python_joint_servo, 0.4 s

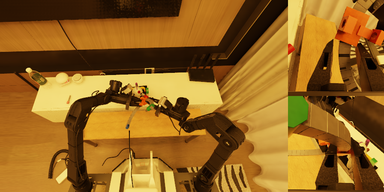R joints 36 85 -38 -58 23 -25, 358 -45 278, 52 85 -9, 85 -51 10, 17. L joints -28 108 -89 10 -65 31, 368 0 227, -19 -98 -11, -90 13 41, 29. Camera 34 -14 982, 45 0 -89, -1 -100 0
right.servo_j([0.630, 1.481, -0.668, -1.014, 0.393, -0.440])
right.gripper.move(0.017)
left.servo_j([-0.496, 1.885, -1.554, 0.175, -1.138, 0.540])
left.gripper.move(0.029)

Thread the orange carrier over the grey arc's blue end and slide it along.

right.gripper.move(0.000)
left.servo_j([-0.460, 1.871, -1.551, 0.225, -1.160, 0.569])
